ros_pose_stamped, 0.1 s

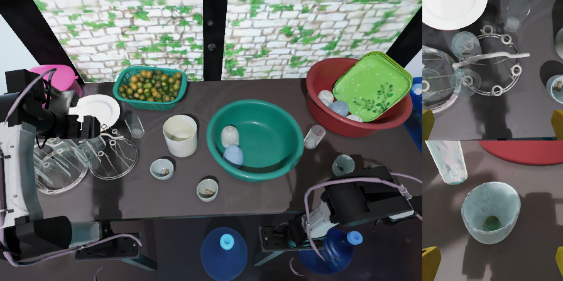R 168 -559 88, 86 -6 -51, -6 -100 1, 94. L 267 344 303, 46 -2 -89, -2 -100 2, 94. Camera -147 -27 854, 55 -3 -84, -4 -100 0
right_pose: {position: {x: 0.1683, y: -0.5587, z: 0.0881}, orientation: {x: 0.869, y: -0.024, z: 0.494, w: 0.018}}
right_gripper: {position: 0.0940}
left_pose: {position: {x: 0.2671, y: 0.3441, z: 0.3035}, orientation: {x: 0.972, y: -0.009, z: 0.235, w: 0.011}}
left_gripper: {position: 0.0940}

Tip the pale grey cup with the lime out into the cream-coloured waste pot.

right_pose: {position: {x: 0.1755, y: -0.5535, z: 0.0860}, orientation: {x: 0.865, y: -0.017, z: 0.501, w: 0.010}}
